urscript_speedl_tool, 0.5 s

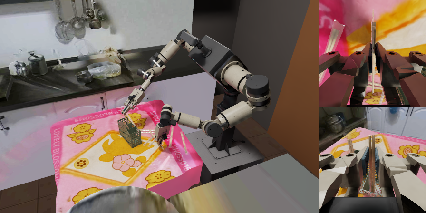R -235 921 1282, -56 45 -69, -76 4 65, 10. L -1 1079 1150, -14 98 14, -88 -6 -47, 5. Camera 1125, 0 56 83, 100 0 0

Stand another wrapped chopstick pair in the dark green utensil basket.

speedl(in_tool([0.000, 0.000, 0.000, 0.00, 0.00, 0.00]), a=5) # right
rq_move(231) # right
speedl(in_tool([-0.110, 0.105, -0.204, -0.57, 0.31, 1.29]), a=5) # left
rq_move(246) # left
